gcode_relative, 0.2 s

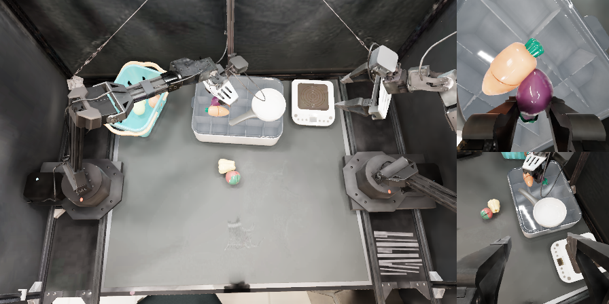R 138 -270 371, 27 74 -62, 95 -32 3, 71. L 280 33 103, 11 -14 -98, 77 64 -1, 35. Camera -271 22 1069, 35 -1 -94, -3 -100 0

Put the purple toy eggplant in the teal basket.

T2 G91 G1 X0.0 Y0.0 Z0.0 A0.0 B0.0 C0.0 S31.6
